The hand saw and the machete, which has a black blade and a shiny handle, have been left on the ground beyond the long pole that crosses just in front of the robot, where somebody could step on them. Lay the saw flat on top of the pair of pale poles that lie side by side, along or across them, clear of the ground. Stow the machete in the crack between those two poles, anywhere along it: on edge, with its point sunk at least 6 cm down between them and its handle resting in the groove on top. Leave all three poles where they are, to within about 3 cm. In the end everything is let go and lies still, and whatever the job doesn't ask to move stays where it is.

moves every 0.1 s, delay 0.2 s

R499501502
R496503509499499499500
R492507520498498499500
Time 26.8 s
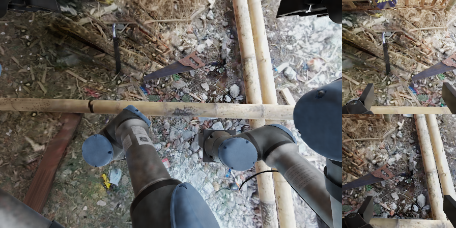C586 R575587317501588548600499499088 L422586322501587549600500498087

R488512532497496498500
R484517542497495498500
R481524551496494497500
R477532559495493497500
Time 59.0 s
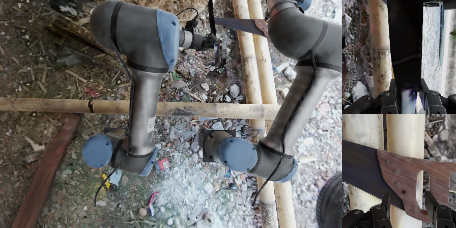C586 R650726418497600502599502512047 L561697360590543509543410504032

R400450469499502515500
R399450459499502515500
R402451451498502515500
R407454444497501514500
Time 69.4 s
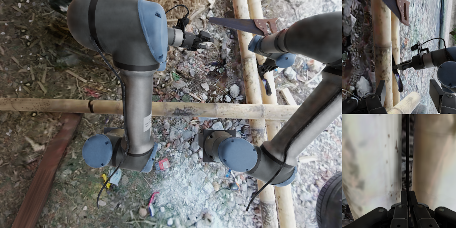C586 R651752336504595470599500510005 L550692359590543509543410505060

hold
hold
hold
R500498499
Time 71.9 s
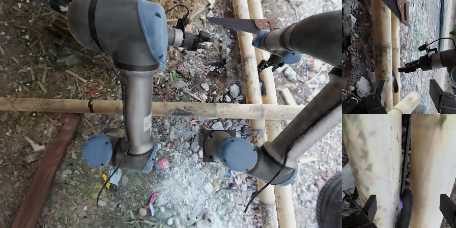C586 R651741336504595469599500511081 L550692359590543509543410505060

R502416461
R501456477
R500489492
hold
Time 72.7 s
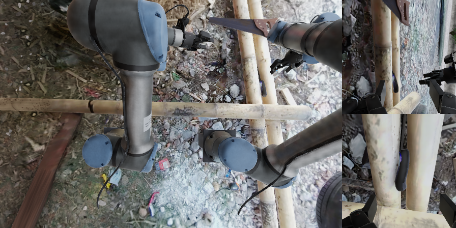C586 R652714325504595469599499511081 L550692359590543509543410505060

hold
hold
hold
hold
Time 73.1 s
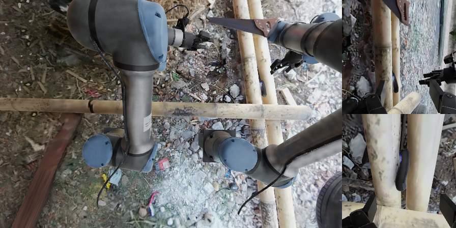C586 R652714325504595469599499511081 L550692359590543509543410505060

hold
hold
hold
hold
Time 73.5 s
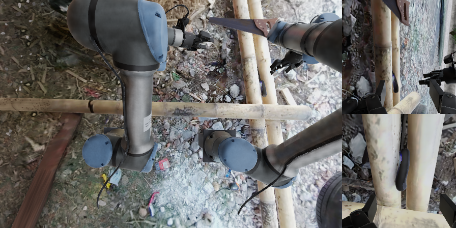C586 R652714325504595469599500511081 L550692359590543509543410505060

done
